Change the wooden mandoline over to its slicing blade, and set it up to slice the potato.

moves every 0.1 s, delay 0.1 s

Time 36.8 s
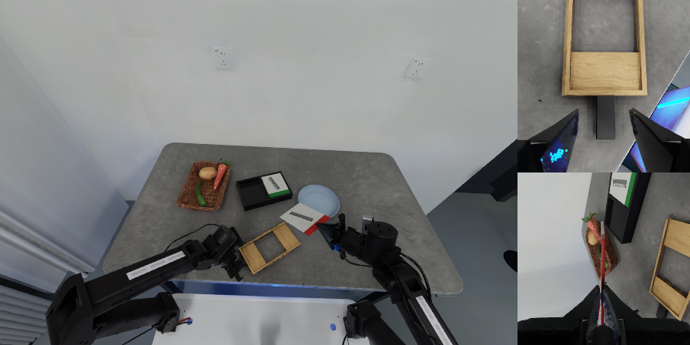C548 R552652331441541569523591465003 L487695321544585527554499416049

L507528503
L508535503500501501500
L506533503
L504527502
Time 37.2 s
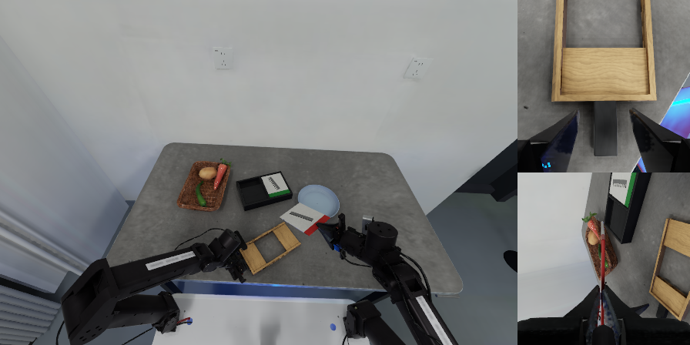C548 R552652331441541569523591465003 L490707321543586526553499415049

L501517501
L500511501
L500506500
L499504499
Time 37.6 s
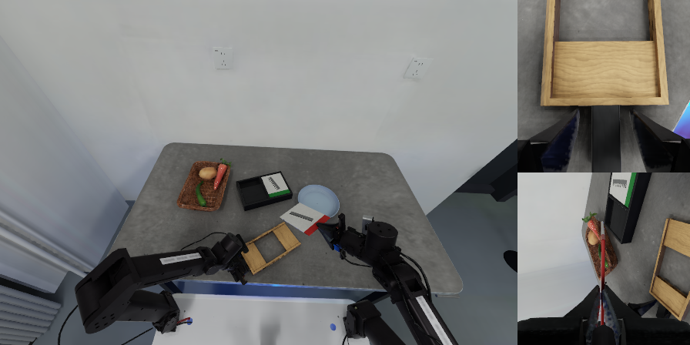C548 R552652331441541569523591465003 L490711322544586527553499415049

L498503498499500500460
L498503498499500501460
L498503498499500501464
L497503498499500501475
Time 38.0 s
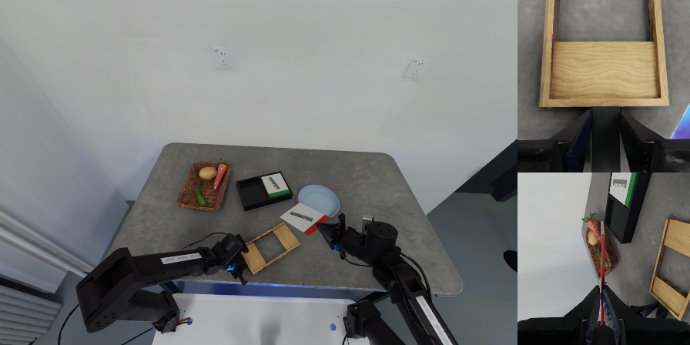C548 R552652331441541569523591465003 L491711322544586527553499415026

L498503498499500501475
L498502498499500501475
L498494499
L498486500
L500473505498500499490
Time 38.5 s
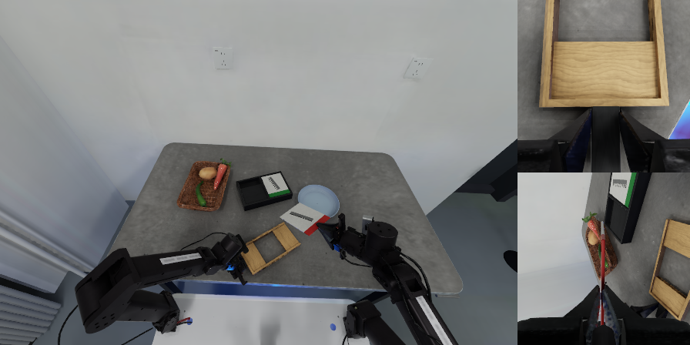C548 R552652331441541569523591465003 L490710321543586526553499415026

L503464512497500497490
L506467512497500495490
L506471515495501495490
L507471520493501494490
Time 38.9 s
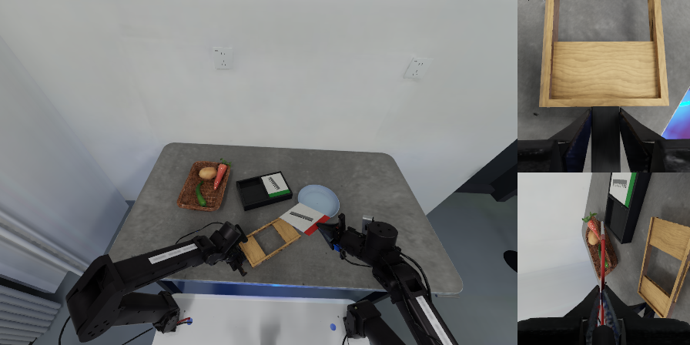C548 R552652331441541569523591465003 L490700325544587523554494416026

L508472521494500493490
L509474522493501492490
L509475525490501492490
L509475526491501491490
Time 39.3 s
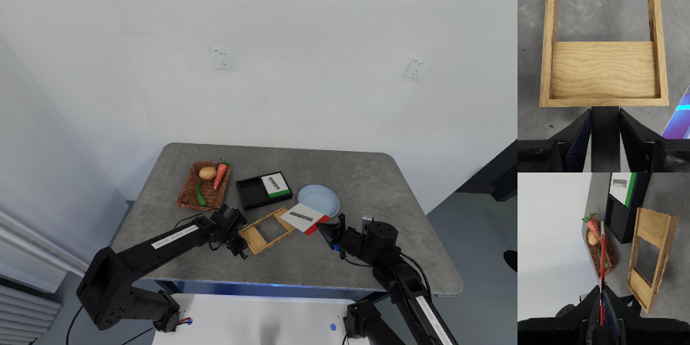C548 R552652331441541569523591465003 L492691335550586513555481419026

R500503499 L509476524492501491490
R501506499 L509478522492501492490
R501507499 L509479521493501492490
R500507499 L507482516494502493490
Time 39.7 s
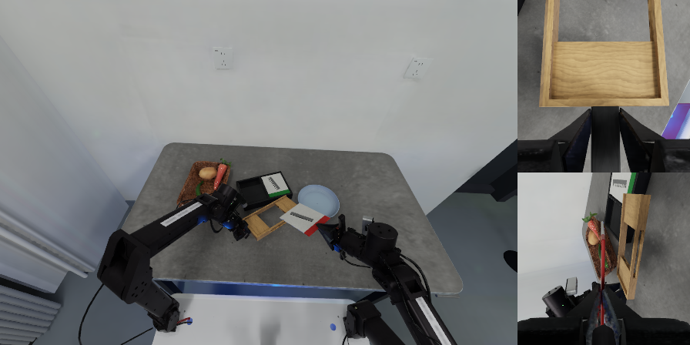C548 R552653330441541569523591466003 L494685345556583505554468422026

R500504499 L506488508496502495490
R500508500 L505490506497502495490
R499511500 L506489506498501495490
R499512500 L506488508498501495490
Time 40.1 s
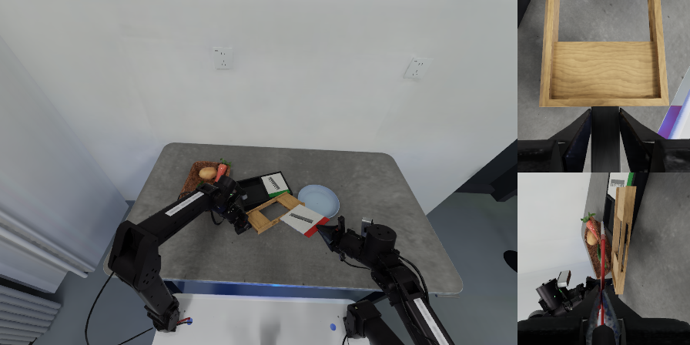C548 R552655330441541569523591466003 L495683347558581501553463424026

R500510501 L506489507498501495490
R500509501 L505491506498501496490
R500507500 L504492504499501496490
R498506502 L504493502500501496490
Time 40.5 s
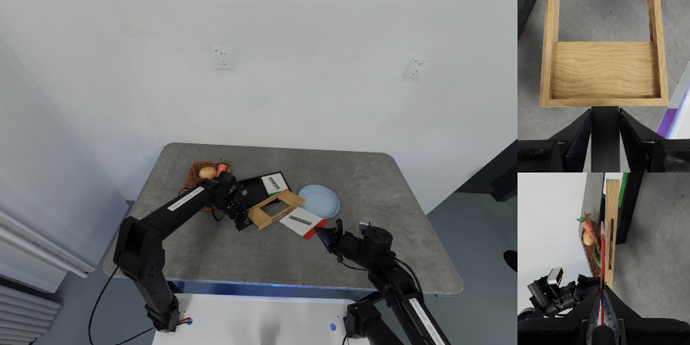C548 R552659330441541569523591466003 L495681350560580499553459425026

R497506504 L504493501501501497490
R498505504 L505493501501502497490
R500504503 L505494501501502497490
R500503501 L504494501501501497490
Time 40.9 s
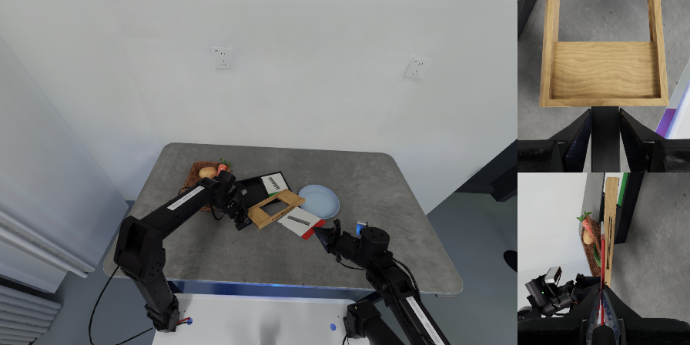C548 R551659331440541569524591467003 L495680350561580499552459425026

R500503501 L503496501
R501503501 L503497501
R501502501 L502497500
R501502500 L501498500
